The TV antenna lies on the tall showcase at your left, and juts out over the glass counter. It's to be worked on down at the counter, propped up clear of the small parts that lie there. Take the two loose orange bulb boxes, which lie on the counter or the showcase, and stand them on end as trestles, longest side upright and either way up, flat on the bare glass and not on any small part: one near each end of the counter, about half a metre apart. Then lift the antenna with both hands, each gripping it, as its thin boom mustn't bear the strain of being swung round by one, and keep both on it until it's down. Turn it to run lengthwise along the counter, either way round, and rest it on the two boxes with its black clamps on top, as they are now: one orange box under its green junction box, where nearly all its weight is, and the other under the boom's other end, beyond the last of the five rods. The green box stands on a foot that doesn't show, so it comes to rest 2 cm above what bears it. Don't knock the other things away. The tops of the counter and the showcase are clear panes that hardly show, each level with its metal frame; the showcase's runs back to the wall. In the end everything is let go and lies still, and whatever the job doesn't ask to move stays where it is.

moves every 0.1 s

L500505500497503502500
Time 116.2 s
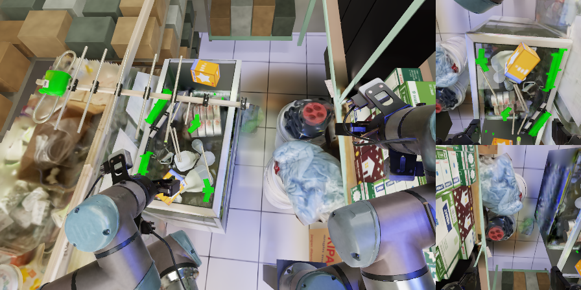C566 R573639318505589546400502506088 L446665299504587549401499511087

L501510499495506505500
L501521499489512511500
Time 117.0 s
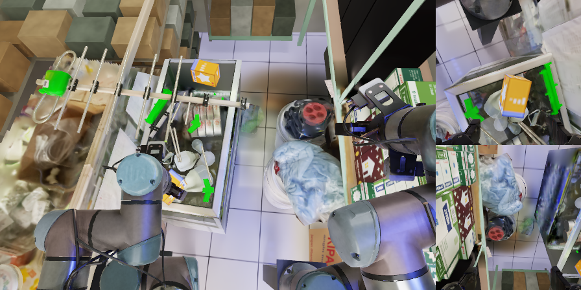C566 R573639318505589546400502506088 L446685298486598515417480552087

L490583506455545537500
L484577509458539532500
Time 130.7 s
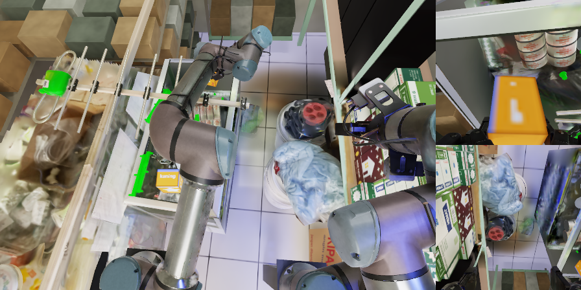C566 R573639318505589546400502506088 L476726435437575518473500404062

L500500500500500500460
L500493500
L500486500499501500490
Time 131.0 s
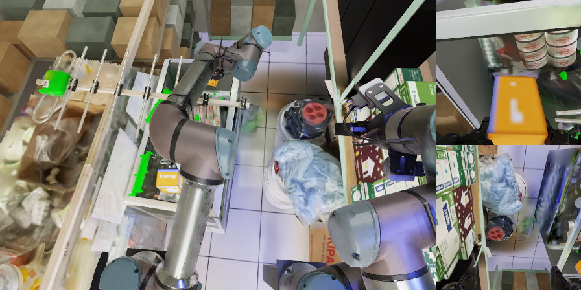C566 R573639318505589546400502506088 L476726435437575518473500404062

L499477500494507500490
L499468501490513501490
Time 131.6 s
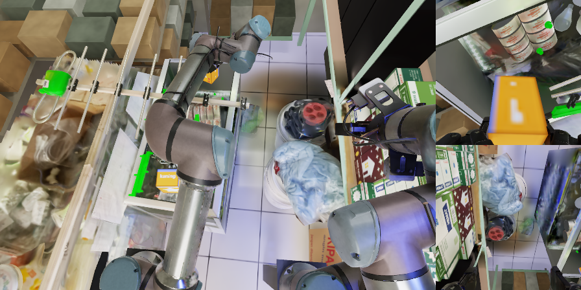C566 R573639318505589546400502506088 L474718435439578517448477417062

L492472505452559504490
L492475505450562505490
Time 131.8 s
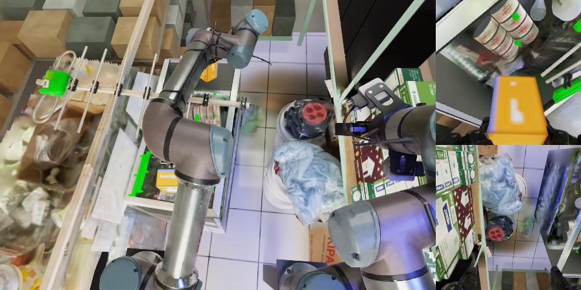C566 R573639318505589546400502506088 L473715436442580515432461438062

L492477504450563504490
L493479504451562504490
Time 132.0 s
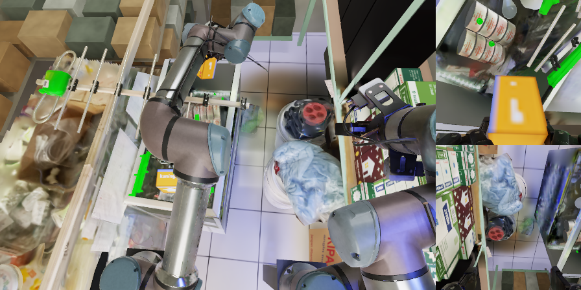C566 R573639318505589546400502506088 L472712437444582513420450468062

L495485502453562503490
L497490501454562503490
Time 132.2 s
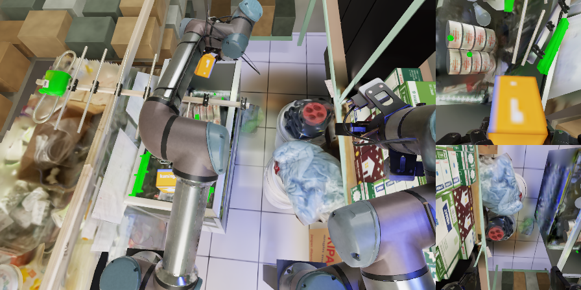C566 R573639318505589546400502506088 L471710437445583511416446492062

L499494501455564504490
L500496501455567505490
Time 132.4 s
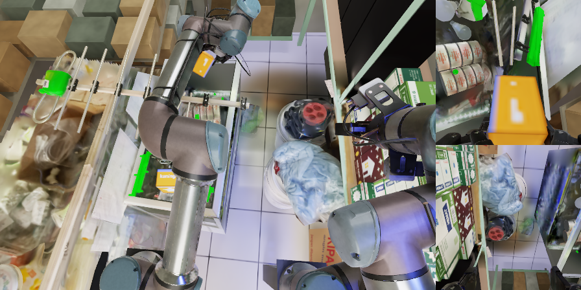C566 R573639318505589546400502506088 L471709437447584509421447532062

L499498501455569507490
L498500501455570510490
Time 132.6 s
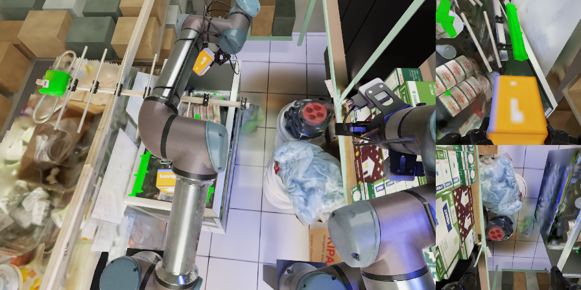C566 R573639318505589546400502506088 L471709437447585508436454562062

L495503501456567514490
L492506501458564519490
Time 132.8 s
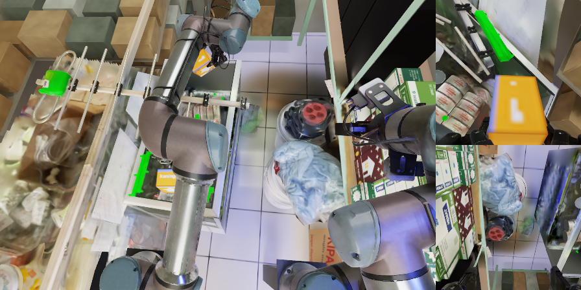C566 R573639318505589546400502506088 L470709437445583508459465585062

L490511500463556524490
L488515500468549528490
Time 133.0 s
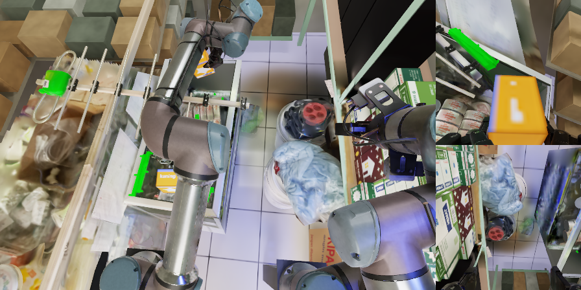C566 R573639318505589546400502506088 L469710437440579509485477596062

L488520500475539527490
L490524500481532525490
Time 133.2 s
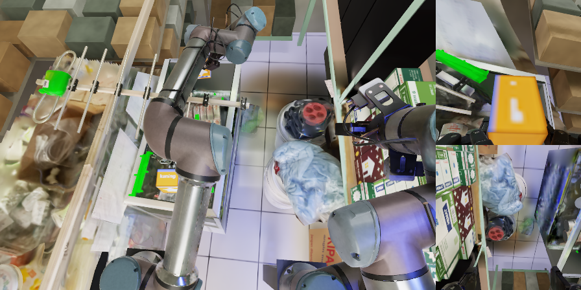C566 R573639318505589546400502506088 L467713437433573512505488599062

L493525500487522518490
L496525499492514512490
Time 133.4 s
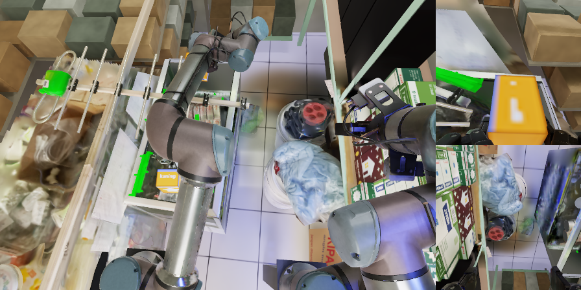C566 R573639318505589546400502506088 L466716438428568515516495599062

L499520499495508507490
L500516499497504503490
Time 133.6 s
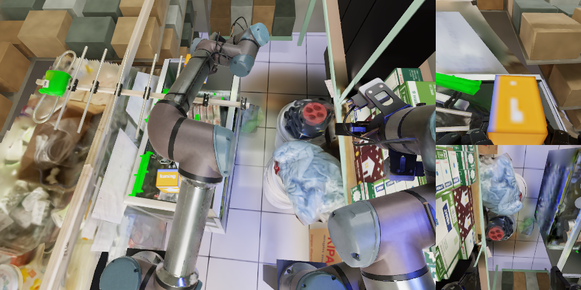C566 R573639318505589546400502506088 L465719437426566516520498598062

L501510500
L502506500
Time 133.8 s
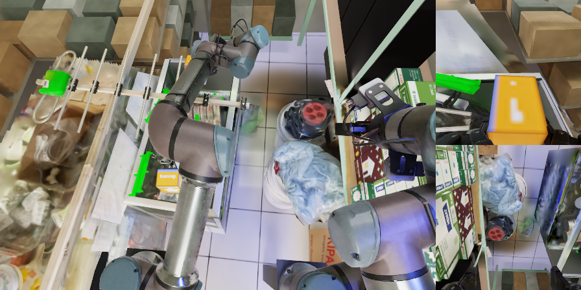C566 R573639318505589546400502506088 L465720437426565516521499598062

L502503500
L502501500
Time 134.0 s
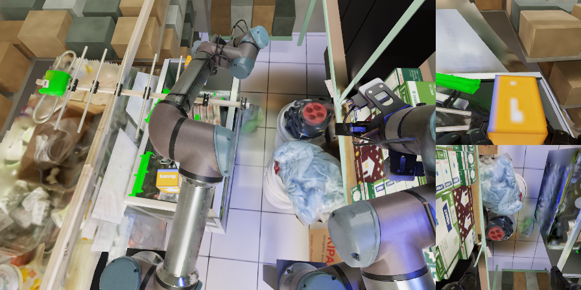C566 R573639318505589546400502506088 L465721437426565516521499598062

hold
hold
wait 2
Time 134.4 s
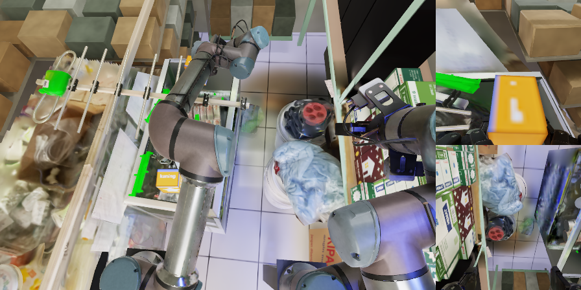C566 R573639318505589546400502506088 L465721437426565516521499598062

hold
hold
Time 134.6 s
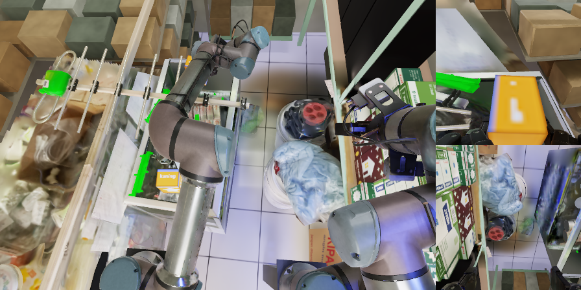C566 R573639318505589546400502506088 L466721437426565516521499598062

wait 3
L499501500
L499502500
L499502500500500500525
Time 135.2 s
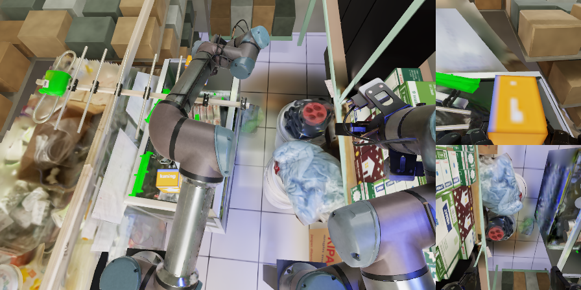C566 R573639318505589546400502506088 L466721437426565517521499598062

L499502500500500501525
L499502500500500501525
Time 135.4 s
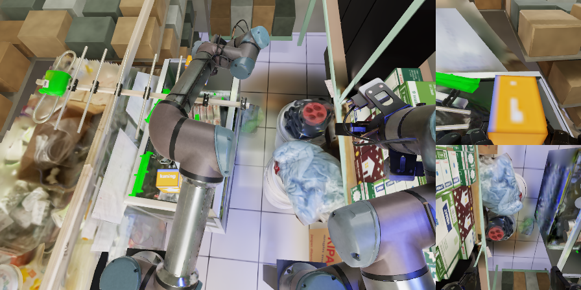C566 R573639318505589546400502506088 L466721437426565517521499598063

L499502500500500501525
L500501499500500500524
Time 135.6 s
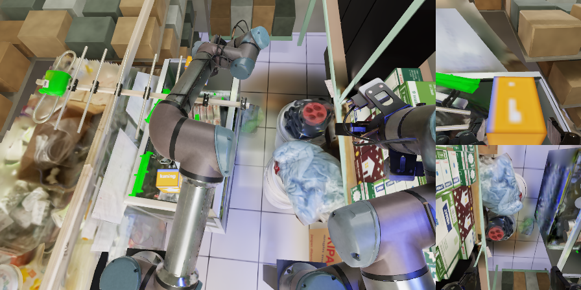C566 R573639318505589546400502506088 L466721437426565517521499598078

L500501499500500500508
hold
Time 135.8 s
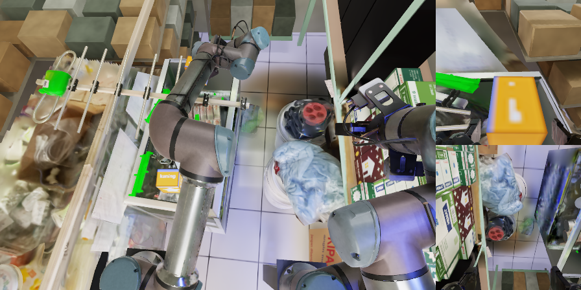C566 R573639318505589546400502506088 L466721437426565517521499598087

hold
hold
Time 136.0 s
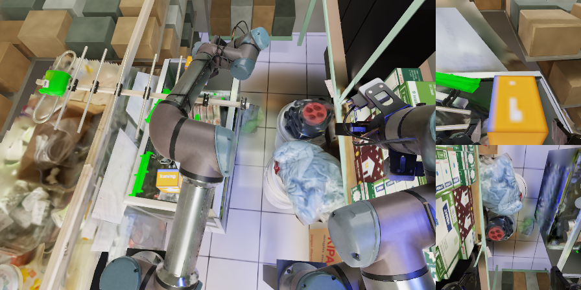C566 R573639318505589546400502506088 L466722437426565517521499598087

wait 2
L500498501
L500489501
L500481501
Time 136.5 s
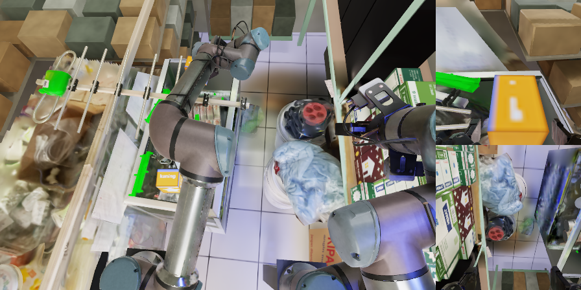C566 R573639318505589546400502506088 L466721437426565517521499598087

L499461501
L498445501500500499500
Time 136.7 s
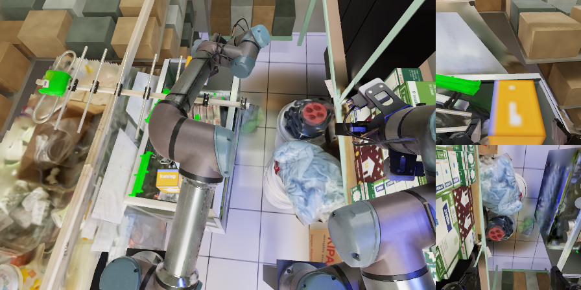C566 R573639318505589546400502506088 L466718437426565517521499598087

L490428504498499495500
L483416506497499491500
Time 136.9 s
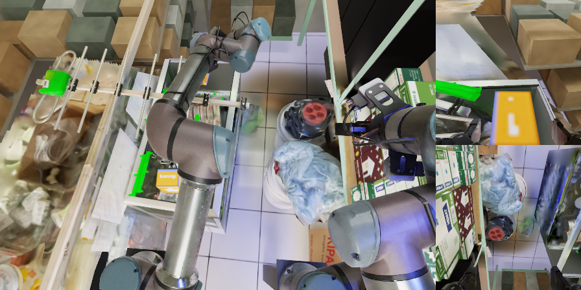C566 R573639318505589546400502506088 L465710438427566516521499598087

L472408508495498487500
L465402509494498484500
